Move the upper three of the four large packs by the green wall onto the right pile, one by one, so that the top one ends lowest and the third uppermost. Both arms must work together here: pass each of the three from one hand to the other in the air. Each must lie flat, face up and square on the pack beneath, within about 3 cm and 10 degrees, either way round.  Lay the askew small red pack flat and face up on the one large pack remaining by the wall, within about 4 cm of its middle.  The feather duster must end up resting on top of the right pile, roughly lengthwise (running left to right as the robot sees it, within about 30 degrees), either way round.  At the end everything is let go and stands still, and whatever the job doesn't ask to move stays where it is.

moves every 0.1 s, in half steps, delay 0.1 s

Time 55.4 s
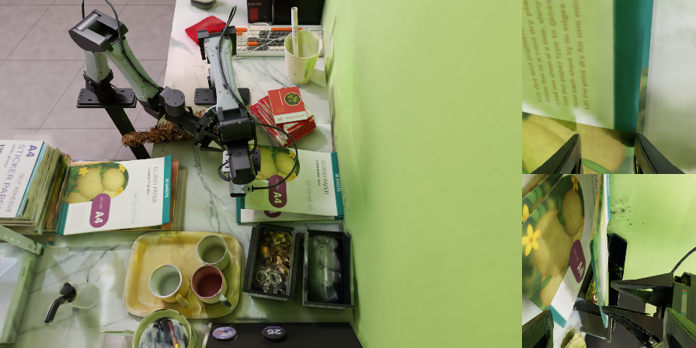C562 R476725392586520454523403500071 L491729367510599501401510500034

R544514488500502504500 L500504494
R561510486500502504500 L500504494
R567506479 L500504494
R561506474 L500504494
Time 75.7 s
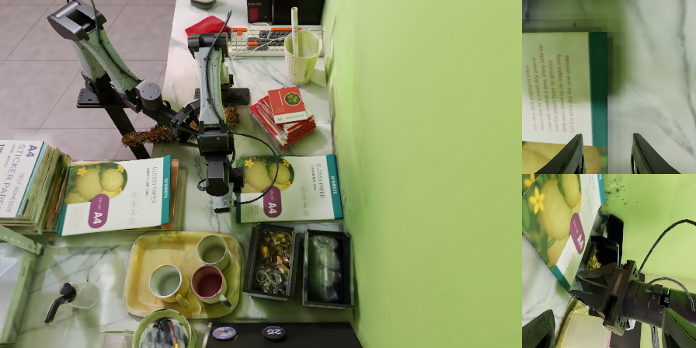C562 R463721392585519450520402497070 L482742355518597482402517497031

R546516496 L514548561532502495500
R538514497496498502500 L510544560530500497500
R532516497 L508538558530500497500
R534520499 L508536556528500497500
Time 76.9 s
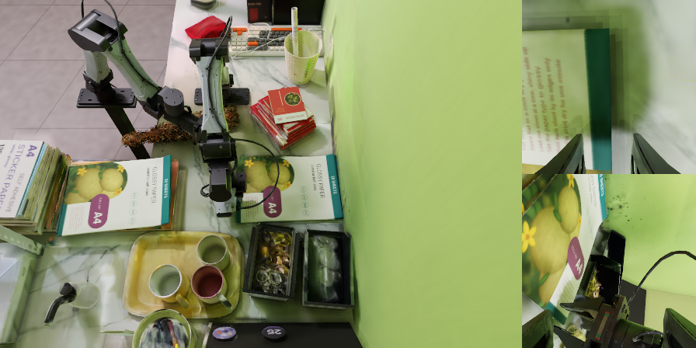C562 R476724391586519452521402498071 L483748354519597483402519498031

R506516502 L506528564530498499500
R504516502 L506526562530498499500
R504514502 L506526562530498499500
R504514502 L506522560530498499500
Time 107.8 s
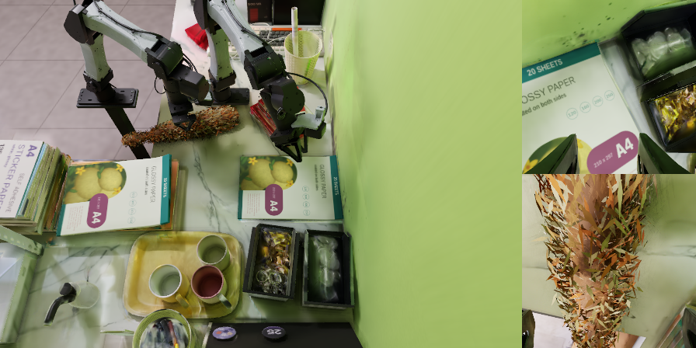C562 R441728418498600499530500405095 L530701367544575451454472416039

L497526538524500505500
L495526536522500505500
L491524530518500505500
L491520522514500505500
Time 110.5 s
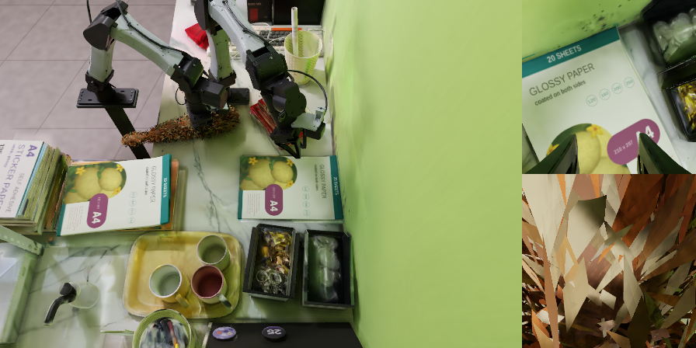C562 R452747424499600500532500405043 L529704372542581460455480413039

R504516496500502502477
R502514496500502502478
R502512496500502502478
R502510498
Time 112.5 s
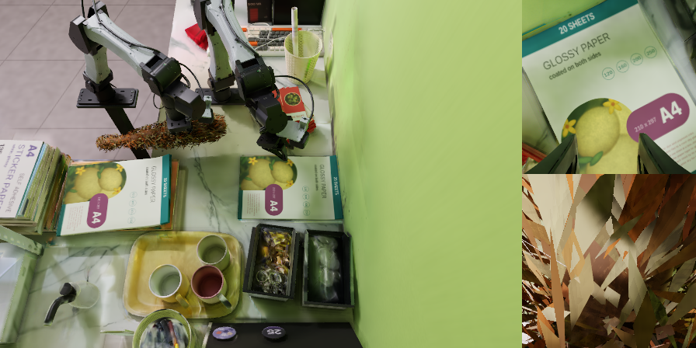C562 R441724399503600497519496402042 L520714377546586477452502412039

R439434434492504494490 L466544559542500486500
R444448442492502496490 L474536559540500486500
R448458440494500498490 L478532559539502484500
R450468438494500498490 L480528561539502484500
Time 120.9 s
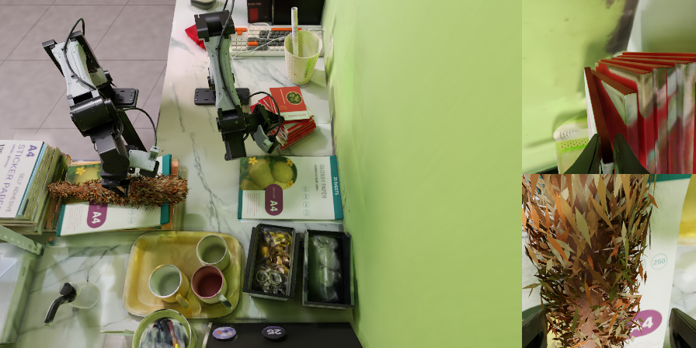C562 R412714353501597478500478403079 L519724413586536536466593489010

R533458525497496476500 L496492496494496506490
R510452540499496482500 L494466490494496506490
R492458552504496488500 L490440488496498504490
R490472552508496490500 L483432485496502504491
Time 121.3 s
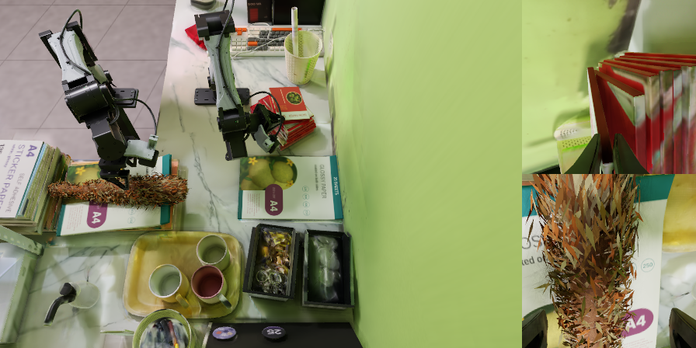C562 R413705356507596472499472404079 L520721412585537537465593488008

R492486546510498492500 L482438489496506502492
R497498538512496492500 L480452491500510502493
R501506532512496494500 L484454493506512500493
R503508528512496494500 L490454494508512498493
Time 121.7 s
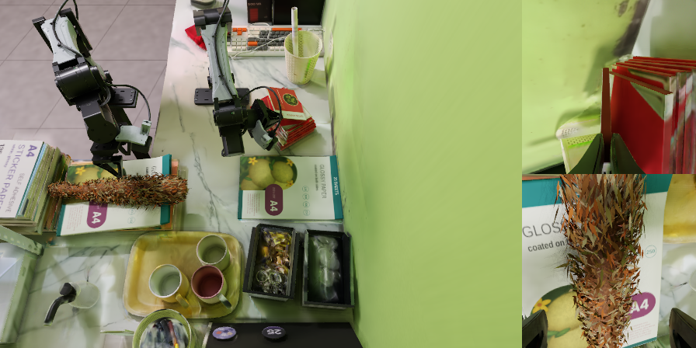C562 R411701361508596472499472404079 L517715410584542534462591482006

R503506526512496494500 L492454496510512496493
R503504524510496494500 L494454498510512494493
R505504524510496494500 L494456498512512494493
R505506522510496494500 L494456496512514494493
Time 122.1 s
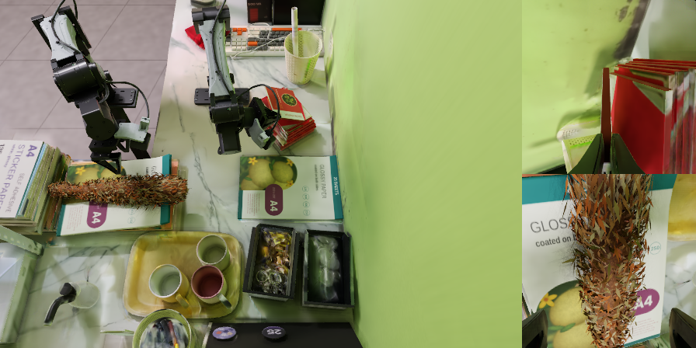C562 R410700363508596472499472404079 L516713408585543532461590482006

R505508522510496494500 L494456496512514494493
R507510518510496494500 L496460498510514494493
R507512516510496494500 L500464500510512494493
R509512514510496494500 L502468502510510492493
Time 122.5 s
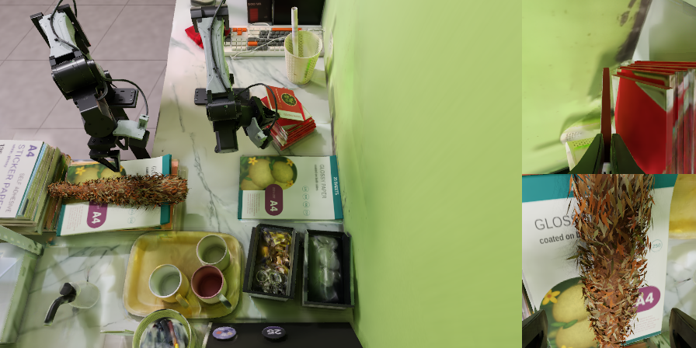C562 R410699363508596472499472404079 L515711407585543529460590484006

R509512514510496494500 L502470502510508492493
R509512514510496492500 L502472502510508492493
R506512512508496494500 L502472502510508492493
R504508508506498496500 L502474500510508492493
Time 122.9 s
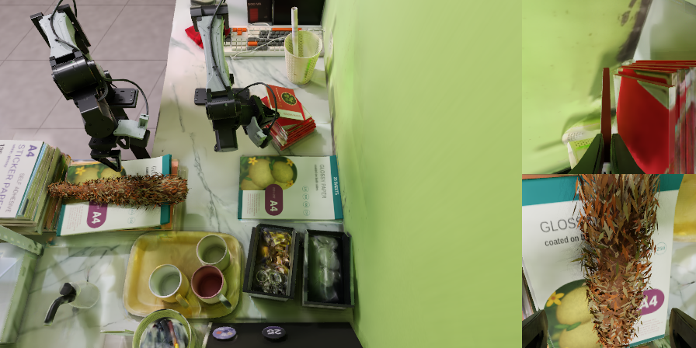C562 R410700365510596475500475403079 L515711408585543529459590485006

R504500502 L504476500506506492493
L504482498504504492493
L504488500502502496493
L502494498
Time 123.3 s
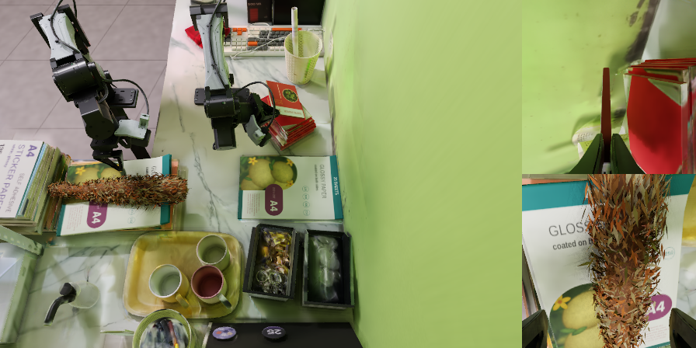C562 R411701366511597477500477403079 L515708408587540528462592489006

R500496498
R500496496
R500498496
hold
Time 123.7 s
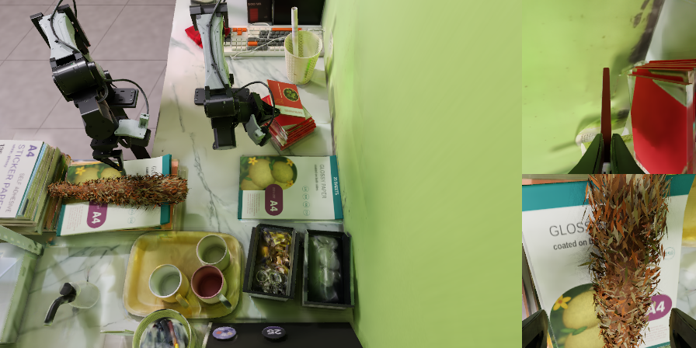C562 R411700365512597476500476403079 L515707408588539528462592489007

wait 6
L498504490500504500493
L495506480502510502493
L488510452504524504493
L483514427504536504493
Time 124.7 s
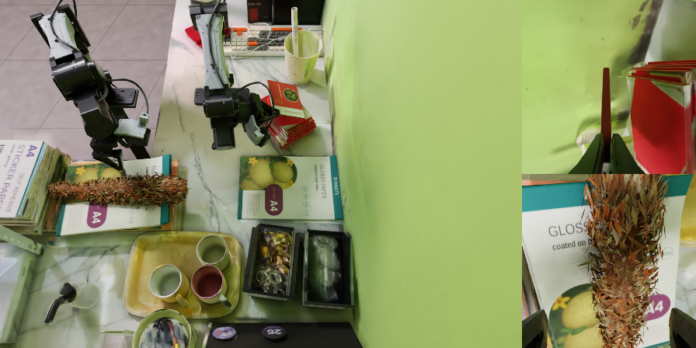C562 R411700365512597476500476403079 L514707406588540525461592492006

L486512437502530504493
L487512428502534502493
L487514422504538504493
L489512434502532502493
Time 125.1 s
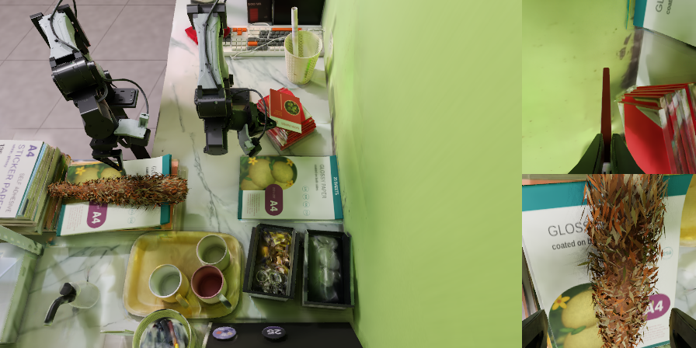C562 R411700365511596476500476403079 L512709395590542511457590501006

L491526430502536502493
L495542426504538504493
L495544430502534504493
L495548418500536506493
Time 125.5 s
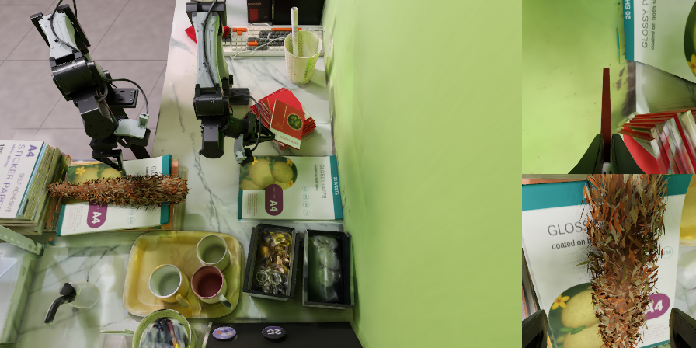C562 R411700365511596476500476403079 L511713387590543497458590513006

L497552410496540508493
L497554416498538508493
L495560410498542510493
L496560404496542510493
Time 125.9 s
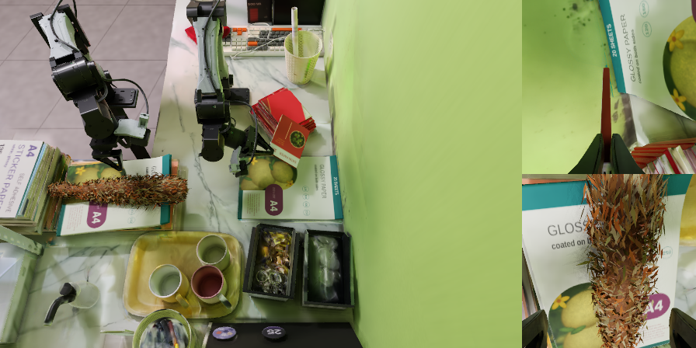C562 R411700365511596476500476403079 L510719377588545483459588524006

L499562410496538508493
L496566408496540508493
L496566406496542508493
L495552420492536508493
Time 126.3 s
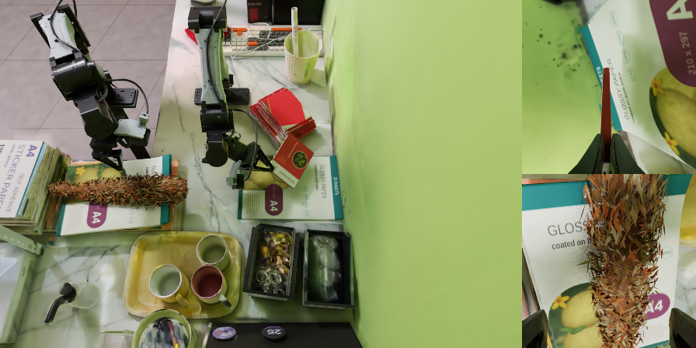C562 R411700365511596476500476403079 L510729367582549471461586534006

L496552438490528508493
L494552456488520506493
L495548468490514506514
L495542476492508506509
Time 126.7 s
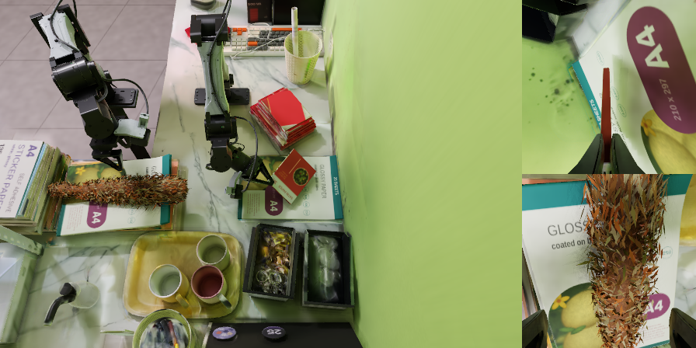C562 R411700365511596476500476403079 L510736362578551464463584539007

L497534482494506510514
L495534484497506514505
L495538486499504516510
L495542486501504518507
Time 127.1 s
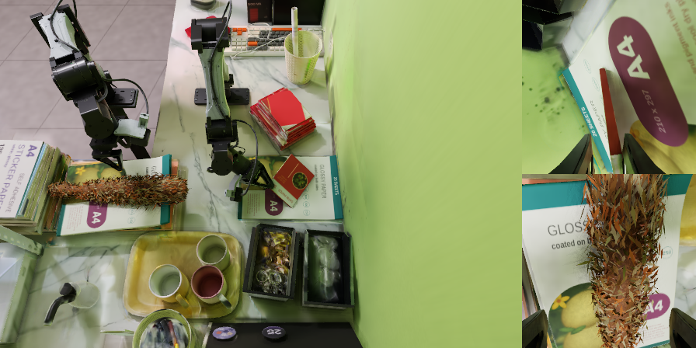C562 R411700365511597476500476403079 L509740362576554465461582542025

L486538489499502518508
L478534493499502518500
L464522501495502514500
L452514506494502512500
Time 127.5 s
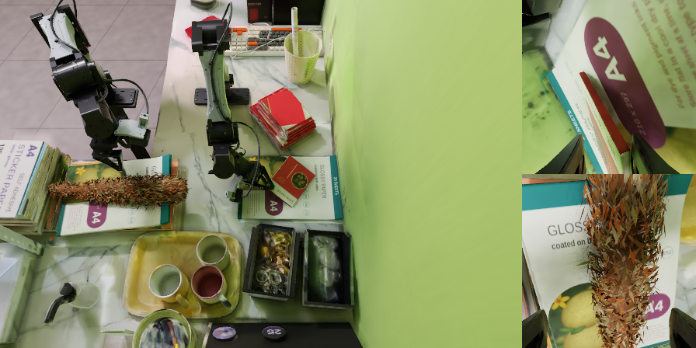C562 R411700365511597476500476403079 L508743363574558468457579545031

L442482510492502510500
L443450516490500508500
L459406518488498506500
L470380513488496504500
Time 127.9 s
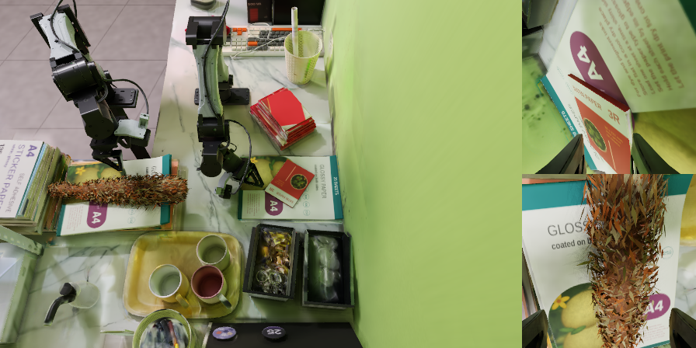C562 R411700365511597476500476403079 L499737365572561466457577546031

L484400507490496504500
L490434506494496504500
L494482510
L494504506
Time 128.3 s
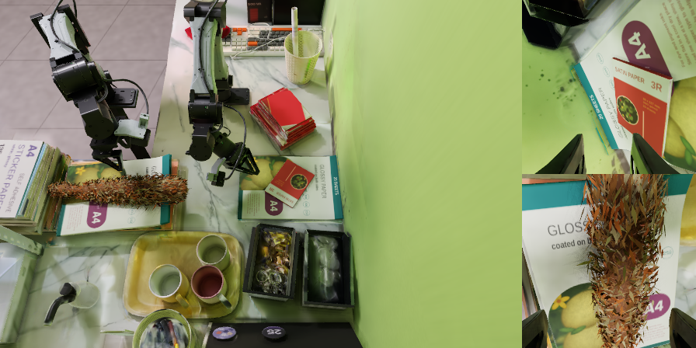C562 R411700365511597476500476403079 L498723366572559465456579543031

L494504498
L494500492492500504500
L496498488490500504500
L495496486490500504500
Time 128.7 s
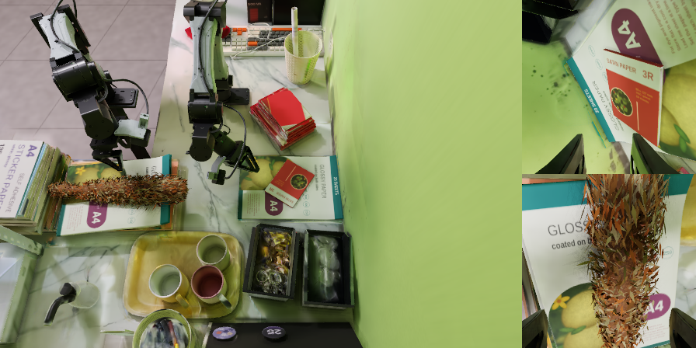C562 R411700365511597476500476403079 L498724368572561467456577546031

L495496486490500504500
L495498486490500504500
L496498488492500502500
L496500492
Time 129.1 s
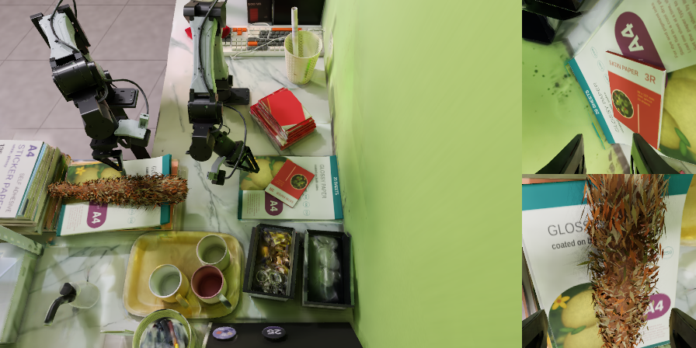C562 R411700365511597476500476403079 L497723366572560465455579542031

L496502496
hold
hold
L500504502
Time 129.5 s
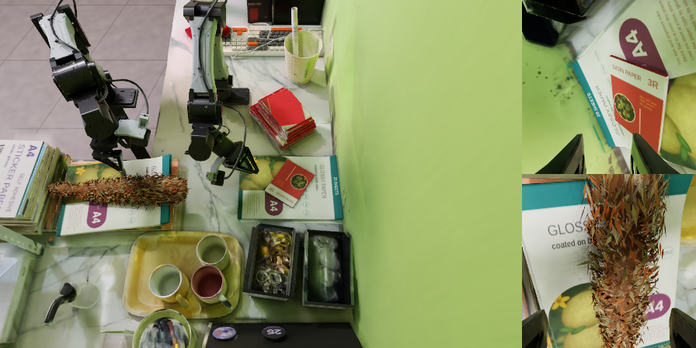C562 R411700365511597476500476403079 L497723366572560464455579541031

hold
hold
hold
hold
hold
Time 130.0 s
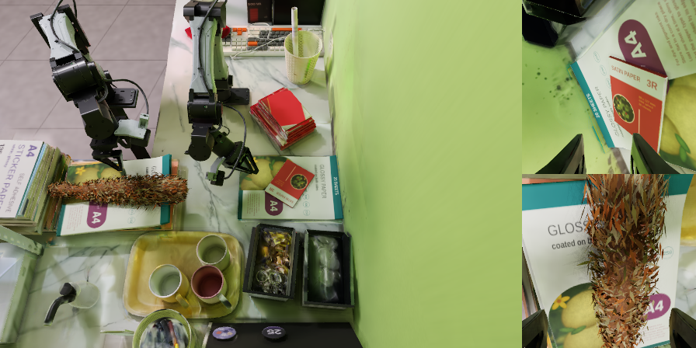C562 R411700365511597476500476403079 L497723366572560464455579541031

hold
hold
hold
hold
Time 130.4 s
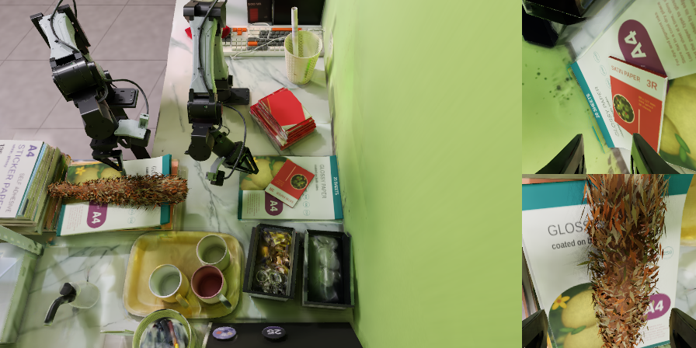C562 R411700365511597476500476403079 L497723366572560464455579541031

hold
hold
hold
hold
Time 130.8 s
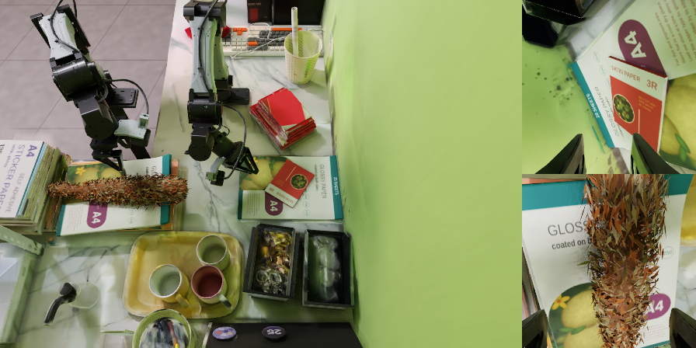C562 R411700365511597476500476403079 L497723366572560464455579541031

done
